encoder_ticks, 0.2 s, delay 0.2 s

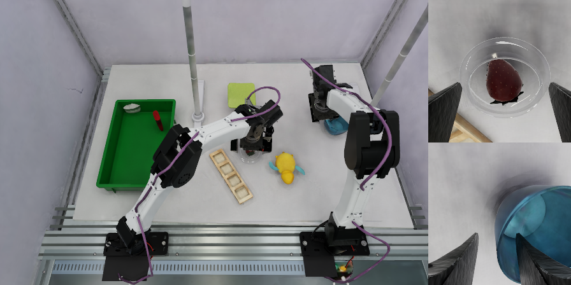R joints 2 113 81 -33 18 -4, 432 -343 56, 41 -29 -86, -2 -95 31, 36. L joints -52 135 112 -53 -15 -45, 321 -68 30, 35 -4 -94, -8 -100 2, 85. Camera -171 20 941, 50 4 -87, 1 -100 -4
2075,3329,2969,1673,2248,1999,36,1457,3579,3323,1444,1881,1538,85

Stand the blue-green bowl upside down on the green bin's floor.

2075,3329,2969,1673,2249,1999,12,1457,3579,3323,1444,1881,1539,75
